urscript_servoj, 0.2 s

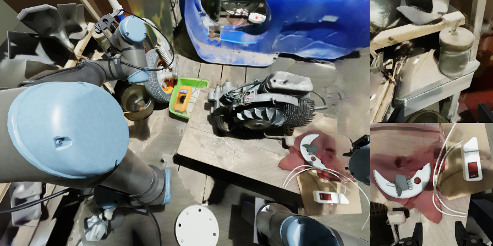R joints -99 -62 -136 -71 92 79, 257 -473 254, 1 1 -100, -100 -2 -1, 42. L joints -74 -99 -117 -15 127 -36, 568 496 355, 34 73 -59, 91 -42 0, 87. Camera 76 -5 850, 35 18 -92, 21 -97 -11
servoj([-1.7277, -1.0900, -2.3654, -1.2369, 1.6057, 1.3846]) # right
rq_move(132) # right
servoj([-1.2925, -1.7257, -2.0390, -0.2550, 2.2194, -0.6245]) # left
rq_move(1) # left

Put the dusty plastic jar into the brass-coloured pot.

rq_move(134) # right
servoj([-1.1839, -1.8976, -1.8747, -0.0855, 2.1050, -0.4096]) # left
rq_move(0) # left
